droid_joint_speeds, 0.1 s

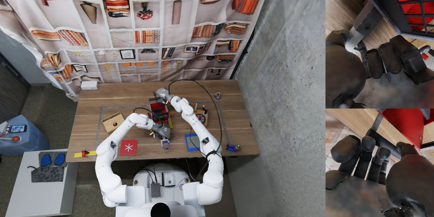R joints -7 -22 -46 -71 -41 6 26, 726 24 185, 19 30 -93, -96 -16 -25, 17, tips -45 -145 237, -44 -172 236, -11 -127 173, 11 -126 167, 23 -134 140. L joints 4 26 61 -73 67 -64 -9, 460 -24 42, 24 8 -97, 14 -99 -5, 16, tips -68 151 218, -68 177 220, -32 149 128, -13 151 125, 2 166 111. Camera -94 9 1419, 51 -2 -86, -4 -100 0

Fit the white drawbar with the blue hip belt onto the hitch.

[0.00, 0.00, 0.00, 0.00, 0.00, 0.00, 0.00, 1.00, 0.000, 0.000, 0.000, 0.000, 0.000, 0.000, 0.000, 0.000, 0.000, 0.000, 0.000, 0.000, 0.000, 0.000, 0.000, 0.00, 0.00, 0.00, 0.00, -0.01, 0.01, -0.01, 0.65, 0.000, 0.000, 0.000, 0.000, 0.000, 0.000, 0.000, 0.000, 0.000, 0.000, 0.000, 0.000, 0.000, 0.000, 0.000]
